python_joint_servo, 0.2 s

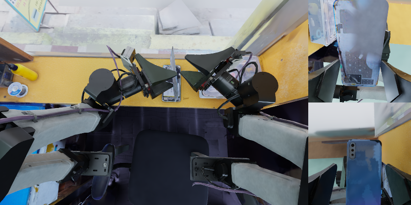R joints -1 90 18 70 -46 90, 319 -106 169, 70 71 -3, -5 0 -100, 86. L joints -32 96 25 67 28 -91, 275 -52 164, 50 -86 -6, 7 -3 100, 73. Camera 108 -19 578, 22 3 -97, 4 -100 -2
right.servo_j([-0.014, 1.563, 0.308, 1.214, -0.803, 1.576])
right.gripper.move(0.086)
left.servo_j([-0.551, 1.677, 0.444, 1.165, 0.495, -1.587])
left.gripper.move(0.073)

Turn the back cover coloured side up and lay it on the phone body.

right.gripper.move(0.087)
left.servo_j([-0.551, 1.669, 0.443, 1.175, 0.501, -1.586])
left.gripper.move(0.032)
